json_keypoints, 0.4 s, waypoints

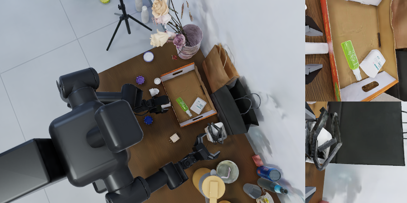R 456 -232 163, 95 14 -26, 14 -99 0, 107. L 312 70 73, 61 -13 -78, -22 -98 -1, 55. Camera 183 -98 1488, 5 15 -99, 90 -43 -2
{"right": {"points": [341.9, -248.9, 194.7, 447.4, -169.6, 163.0, 465.5, -294.9, 163.0]}, "left": {"points": [238.8, 85.2, 166.3, 304.4, 33.3, 72.5, 320.4, 106.3, 73.1]}}

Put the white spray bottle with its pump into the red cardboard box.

{"right": {"points": [341.9, -248.9, 194.7, 447.4, -169.9, 163.0, 465.5, -294.6, 163.0]}, "left": {"points": [238.2, 87.7, 155.0, 302.8, 35.0, 60.9, 319.0, 108.1, 60.9]}}
